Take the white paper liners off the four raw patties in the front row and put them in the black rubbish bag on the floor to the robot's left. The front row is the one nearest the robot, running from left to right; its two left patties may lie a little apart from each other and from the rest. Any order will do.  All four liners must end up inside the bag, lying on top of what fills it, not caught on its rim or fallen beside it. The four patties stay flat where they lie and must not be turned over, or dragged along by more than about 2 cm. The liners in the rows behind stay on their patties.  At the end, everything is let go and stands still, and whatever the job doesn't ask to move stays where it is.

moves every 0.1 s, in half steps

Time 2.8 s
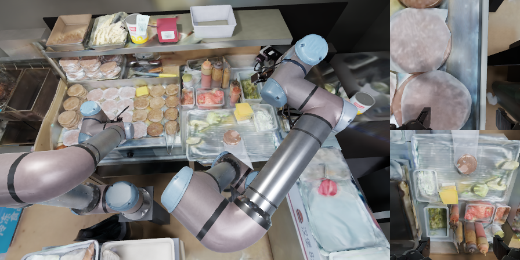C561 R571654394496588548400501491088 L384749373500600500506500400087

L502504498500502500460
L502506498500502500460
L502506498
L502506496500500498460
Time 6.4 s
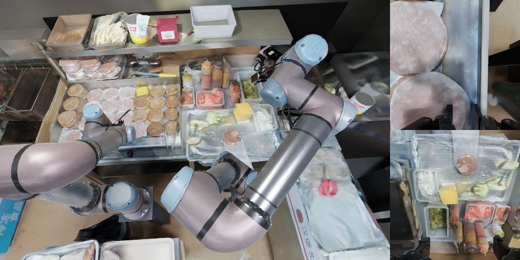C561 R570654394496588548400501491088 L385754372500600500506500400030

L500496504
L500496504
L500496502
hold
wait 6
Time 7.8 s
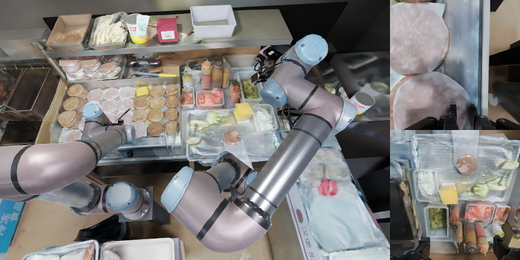C561 R570654394496588548400501491088 L385753373500600501506501400014

L502502500500500500480
L502502500500500500492
L502502500500500500492
L502500500500500500492
L500484496
L499466492
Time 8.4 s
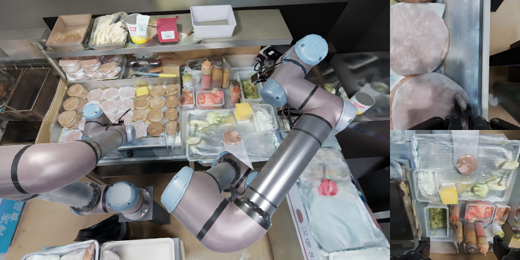C561 R570654394496588548400501491088 L385754373500600501506501400008

L492426477
L484392469
L471368454500506500492
L458356441500512500492
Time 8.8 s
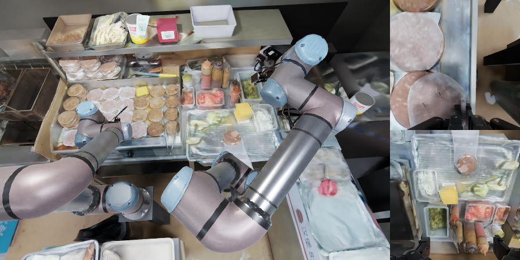C561 R570654394496588548400501491088 L383743369500600500505500400008

L447354430500518500492
L437356424500522500492
L429358419500522500492
L425360417500524500492
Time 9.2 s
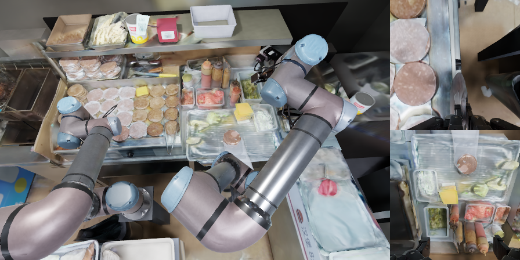C561 R570654394496588548400501491088 L377728362500600500498500400008

L423362417500524500492
L422362414500524500492
L422362414500524500492
L422362414502522500492
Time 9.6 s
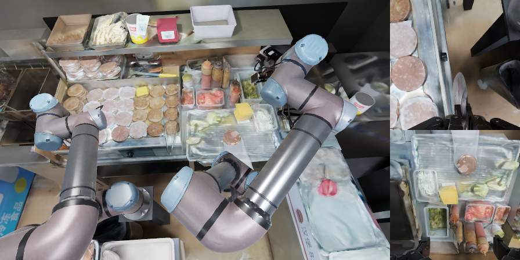C561 R570654394496588548400501491088 L368711352500600500488500401008

L440394434502516500492
L459426453502512500492
L478458472500506500492
L489478485
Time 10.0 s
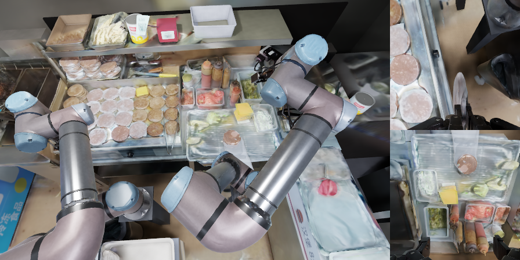C561 R570654394496588548400501491088 L361700345500600500481500402008

L495488492
L496492496
L498496498
hold
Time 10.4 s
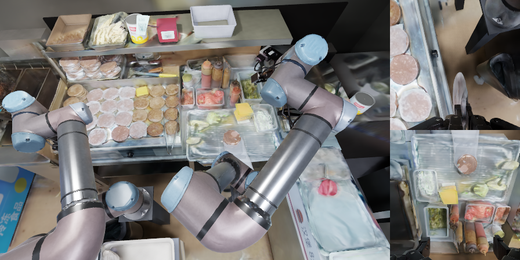C561 R570654394496588548400501491088 L361698344500600500481500402008

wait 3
L498504502
L492514501500504500492
L482528503498508500492
L468548502496512500492
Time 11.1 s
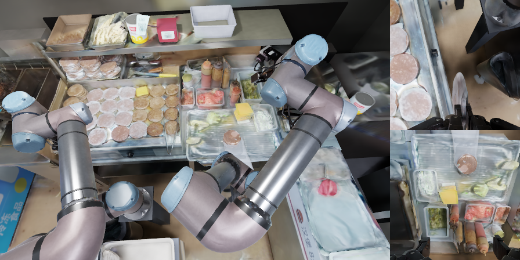C561 R570654394496588548400501491088 L360699344500600500480500402008

L456570501494518500492
L442590496494522498492
L433612489492528497492
L423632479490532495492
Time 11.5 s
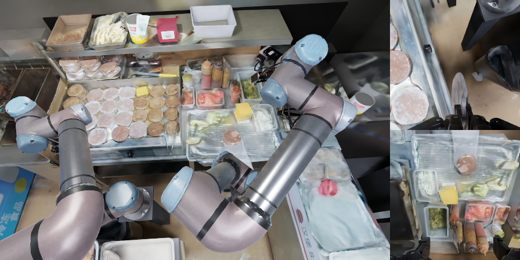C561 R571654394496588548400501491088 L353709344500600498471498404008

L418650464490536493492
L415666448489540491492
L417680430489544489492
L422692412489546487492
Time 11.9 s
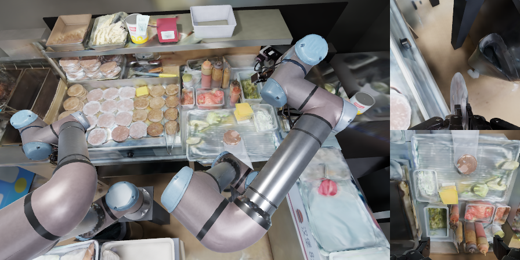C561 R571654394496588548400501491088 L344725340502600494458495409008

L431700393491550485492
L444706374491550483492
L462706357491552481492
L481704342493552480492
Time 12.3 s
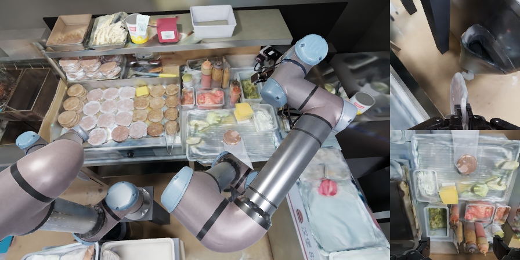C561 R571654394496588548400501491088 L335752325507599488438495422008

L499698332496552478492
L520690323498552476492
L540680320498552476492
L558666322500550474492
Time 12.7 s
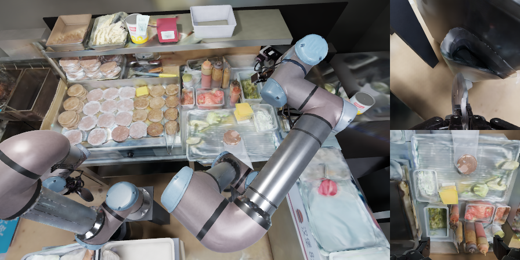C561 R571654394496588548400501491088 L336776305513598484422500437008

L576652327502548474492
L589636336504546474492
L599620346506544474492
L604602361506540476492
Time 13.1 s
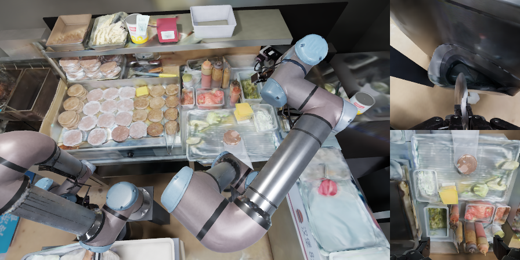C561 R571654394496588548400501491088 L345793285520596482412510454008

L605586375507538478492
L602572391507534480492
L595558406507528482492
L583546423507524484492
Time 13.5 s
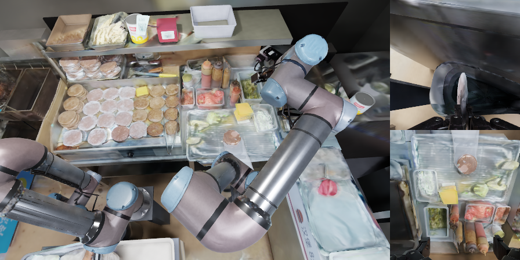C561 R571654394496588548400501491088 L357802271525595482407518467008

L568534441505518486492
L551524459505514490492
L534514474502508494492
L521508485502506496492
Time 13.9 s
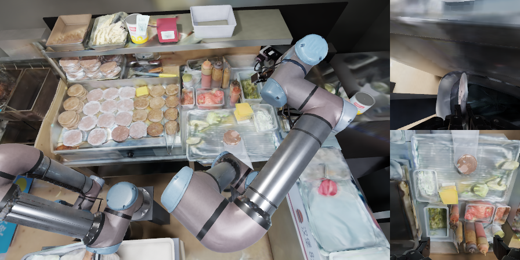C561 R571654394496588548400501491088 L363805266528594482406523473008

L513504493
L508502497
L504502498
L504502498
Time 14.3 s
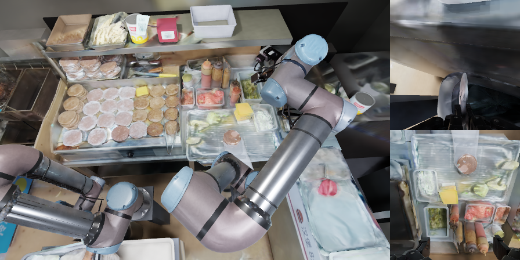C561 R571654394496588548400501491088 L364806265528594482406523475008

hold
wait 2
L496510502
L484536505
L469576508
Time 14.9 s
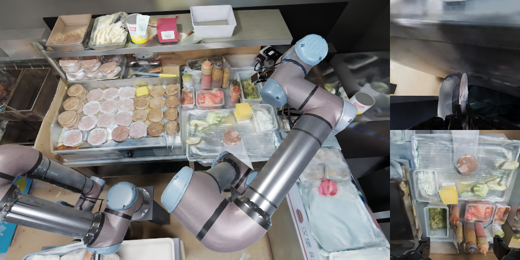C561 R571654394496588548400501491088 L364807265529594482406524475008

L459622511
L459668511
L469704508
L488726503
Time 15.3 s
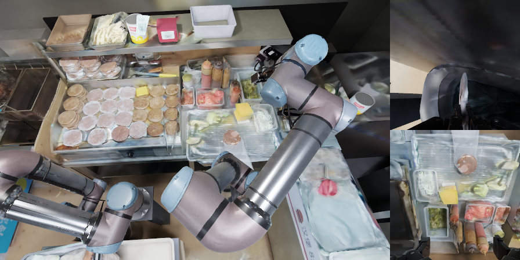C561 R571654394496588548400501491088 L359825266529594482406524475008

L506726496
L521706491
L525660492
L520608493
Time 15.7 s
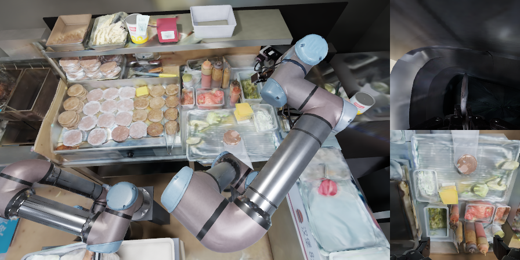C561 R571654394496588548400501491088 L361850265529594482406524475008

L514564495
L506532496
L502516498
L500506500
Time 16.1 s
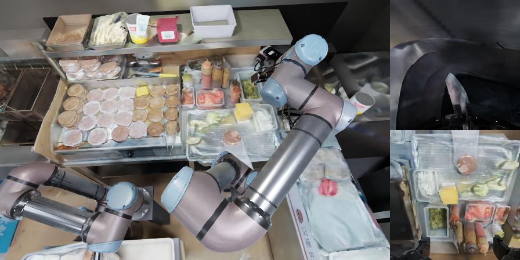C561 R571654394496588548400501491088 L363856265529594482406524475008

hold
hold
hold
hold
L490494501500500500522
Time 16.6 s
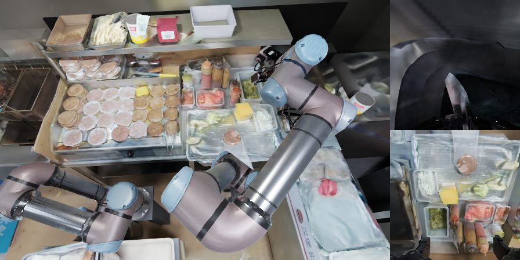C561 R571654394496588548400501491088 L362856265529594482406524475008

L482488501500500500522
L468474502500500500522
L454462503500500500522
L451420507500500500516
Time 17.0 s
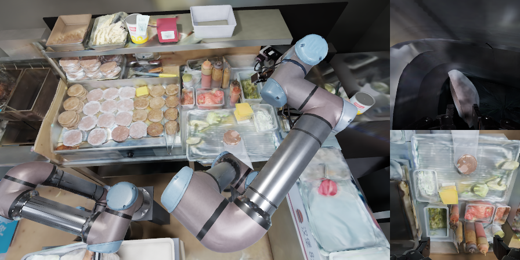C561 R571654394496588548400501491088 L359853265529594482406524475029

L451382511
L456350521
L462330529
L472364526
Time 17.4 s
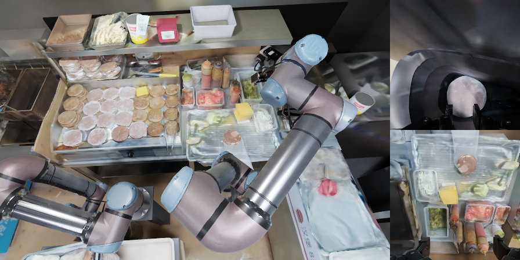C561 R571654394496588548400501491088 L353838267529594482406524475030

L475370538504488504500
L477376549505476510500
L471370568509462517500
L468362586511452521500
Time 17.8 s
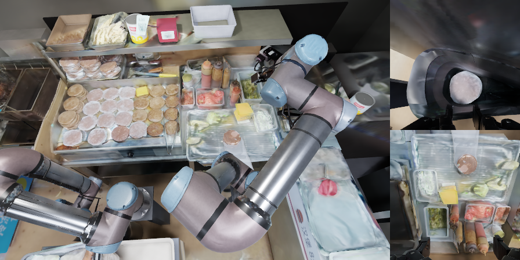C561 R571654394496588548400501491088 L350822273526595486408521467030

L467356600510446523500
L469354608512444523500
L476388585509456517500
L488388591509458517500
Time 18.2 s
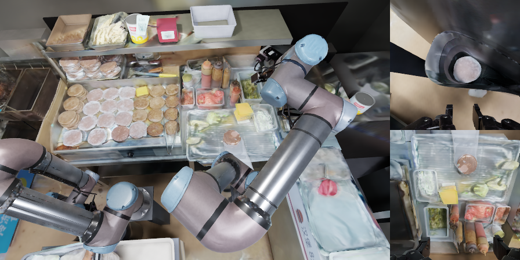C561 R571654394496588548400501491088 L346806285519598495415514448030

L497388600509460517500
L516382615507464517500
L531378628505468516500
L531406600501478512500
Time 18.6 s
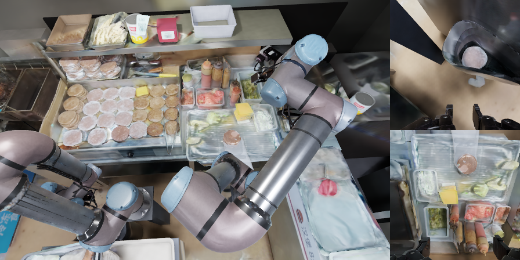C561 R571654394496588548400501491088 L346792298513599500423510436030

L545410603501480510500
L555410608499482510500
L564402619499482510500
L569396629499482510500
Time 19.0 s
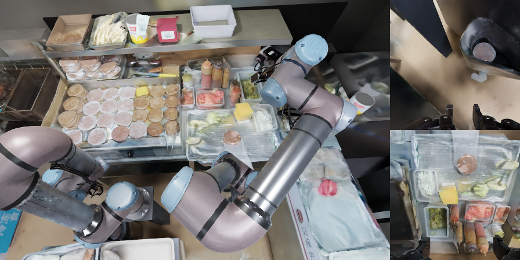C561 R571654394496588548400501491088 L352781312508600501428507431030

L555420600499486508500
L557418602499486508500
L561414606497486508500
L568406617497484510500
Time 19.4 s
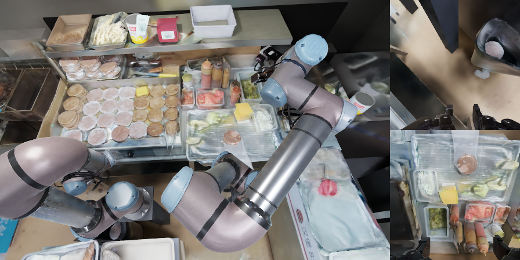C561 R571654394496588548400501491088 L359770325505600501433504426030

L576396627497482510500
L559418598499486508500
L565416599500482506500
L573412599500480504500
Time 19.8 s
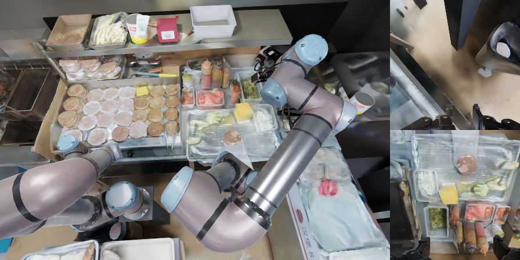C561 R571654394496588548400501491088 L366761337501600500437501422030

L585404606500474504500
L597396613500470502500
L578418586500476502500
L584416586500474500500
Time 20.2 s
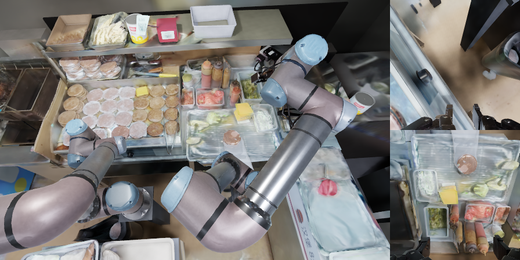C561 R571654394496588548400501491088 L377748351500600500447500415030

L588414588500472500500
L598404597500470500500
L607396606500466500500
L585418582500474500500
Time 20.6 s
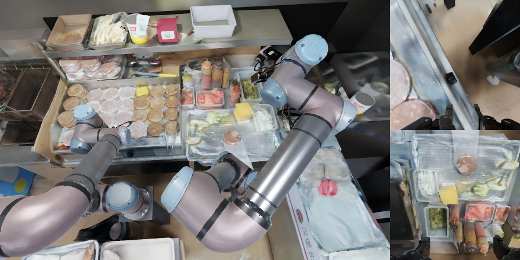C561 R571654394496588548400501491088 L386739361500600500456500410030

L586416584500474500500
L588414586500472500500
L598406597500470500500
L607398604500466500500
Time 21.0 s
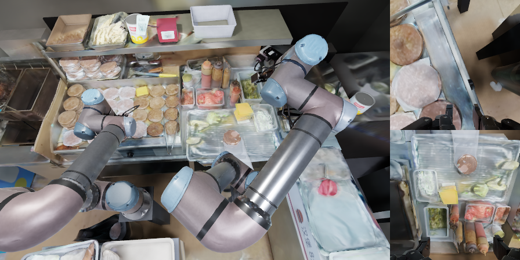C561 R571654394496588548400501491088 L398727374500600500469500405030

L585420580500474500500
L558444554500482500500
L534468530500490500500
L517484515
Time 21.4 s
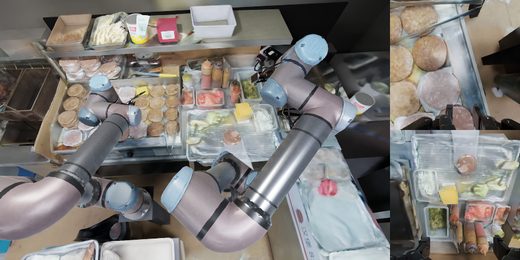C561 R571654394496588548400501491088 L407719382500600500477500403030

L508492507
L504498502
hold
hold
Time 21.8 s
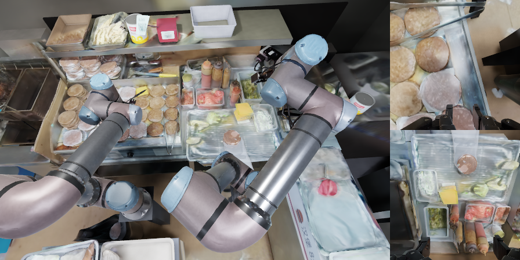C561 R570654394496588548400501491088 L407718382500600500478500402030

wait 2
L500518504
L501558512
L501614520
L500666522
L499696514
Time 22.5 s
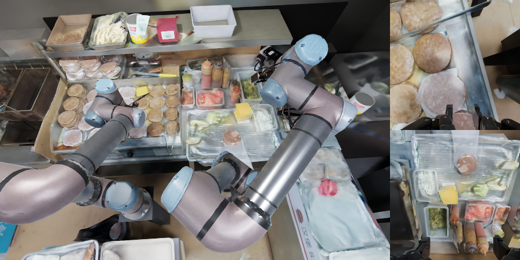C561 R570654394496588548400501491088 L408730385500600500478500402030

L496696500
L495662490
L495612488
L495568490
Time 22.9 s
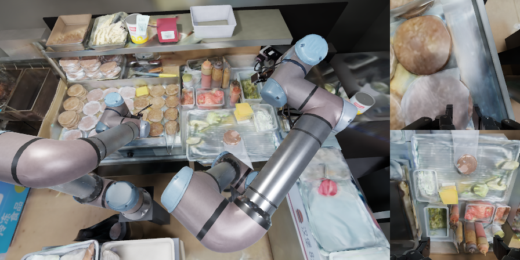C561 R570654394496588548400501491088 L408750385500600500478500403030

L496536494
L498518496
L498508498
hold
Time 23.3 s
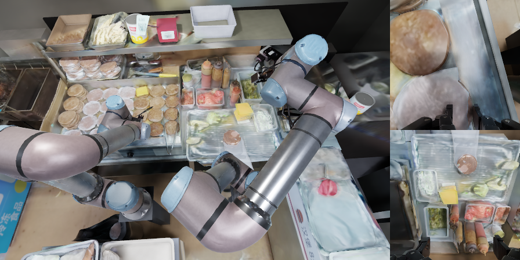C561 R570654394496588548400501491088 L407753384500600500478500403030

hold
hold
hold
hold
L500498500500500500470
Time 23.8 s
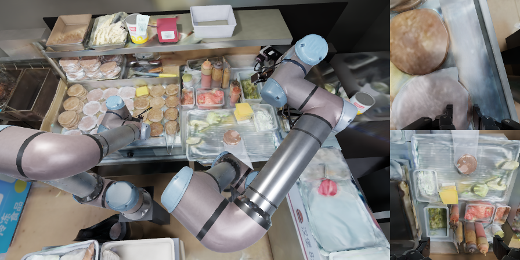C561 R570654394496588548400501491088 L407754384500600500478500402030

L500498500500500500470
L502498500500500500470
hold
L502498500500500500480
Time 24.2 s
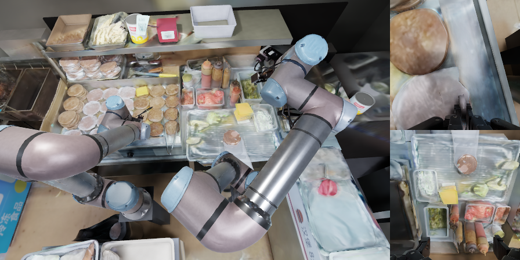C561 R570654394496588548400501491088 L407753384500600500478500402009

L502500502500500500492
L502500502500500500492
L502500502500500500492
L500482496
L499464492
L484422473
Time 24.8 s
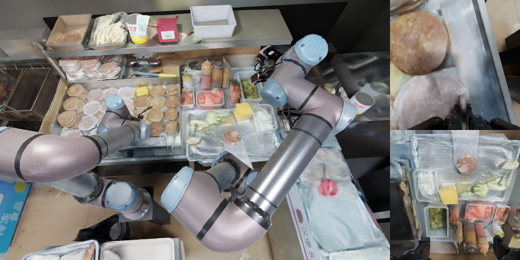C561 R570654394496588548400501491088 L407752384500600500478500402009

L471388458
L452376443500514500492
L436376434500528500492
L415382420500540500492
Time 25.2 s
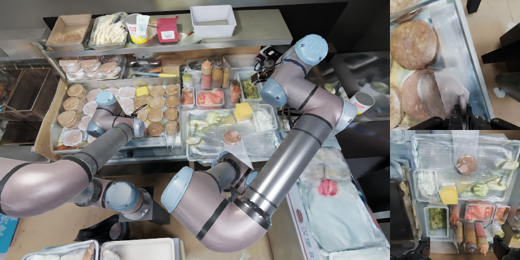C561 R570654394496588548400501491088 L403738378500600500473500404009

L400386411500546500492
L386388402500550500492
L411416422500538500492
L407416420500540500492
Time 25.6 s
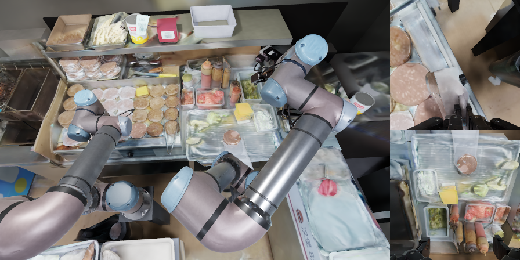C561 R570654394496588548400501491088 L392726369500600500457500410009

L403414417500540500492
L392406410500544500492
L382398402500548500492
L407420421500538500492
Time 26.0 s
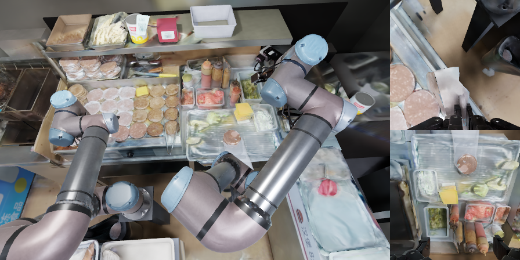C561 R570654394496588548400501491088 L378714358500600500440500420009

L405418419500538500492
L403414417500540500492
L392406410500544500492
L413424428500534500492
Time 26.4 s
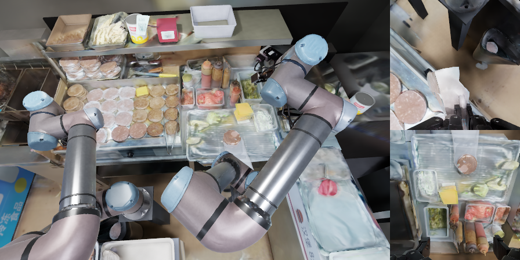C561 R570654394496588548400501491088 L367704348500600500428500431009

L439446448500524500492
L464470467500514500492
L481486483500506500492
L491494491
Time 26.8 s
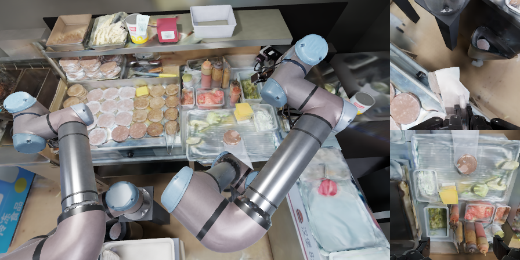C561 R570654394496588548400501491088 L361699343500600500422500437009

L494498494
hold
hold
hold
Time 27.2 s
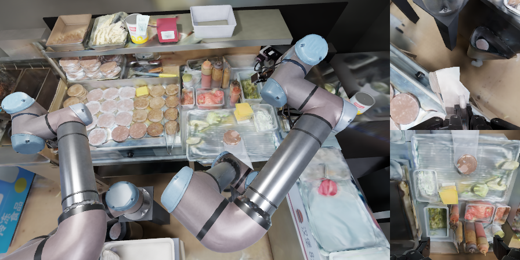C561 R570654394496588548400501491088 L360698343500600500422500437009

hold
hold
hold
hold
hold
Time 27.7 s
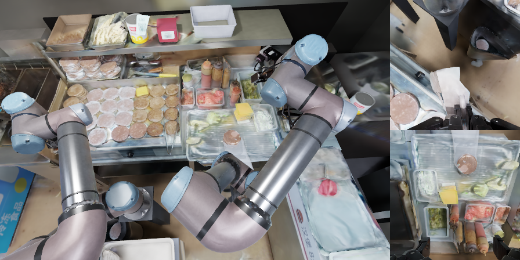C561 R570654394496588548400501491088 L360698342500600500422500437009

hold
hold
hold
hold
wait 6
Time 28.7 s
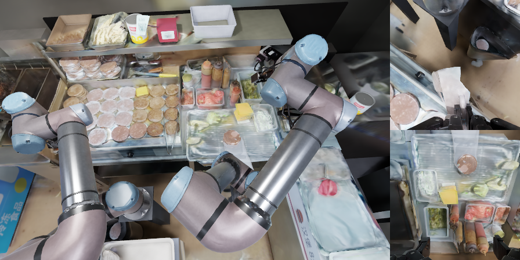C561 R570654394496588548400501491088 L361698343500600500422500437009

hold
hold
hold
hold
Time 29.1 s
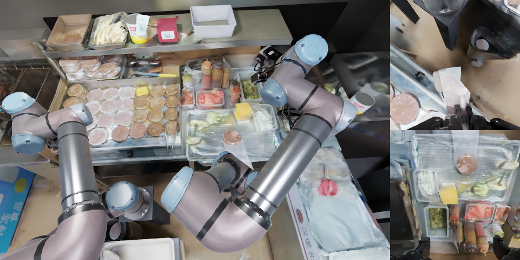C561 R570654394496588548400501491088 L361698343500600500422500437009

hold
hold
hold
hold
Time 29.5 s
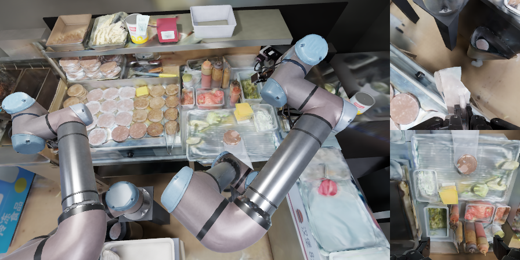C561 R570654394496588548400501491088 L361698343500600500422500437009

hold
hold
hold
hold
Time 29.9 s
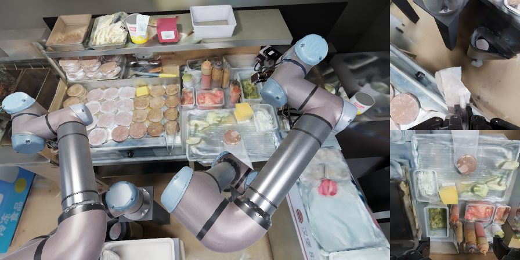C561 R570654394496588548400501491088 L361698343500600500422500437009

hold
hold
hold
hold
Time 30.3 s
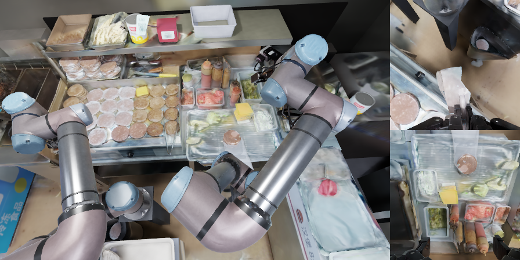C561 R570654394496588548400501491088 L361698343500600500422500437009

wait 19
L498504502
L488518505498502500492
L471540508498504500492
L451570507496508500492
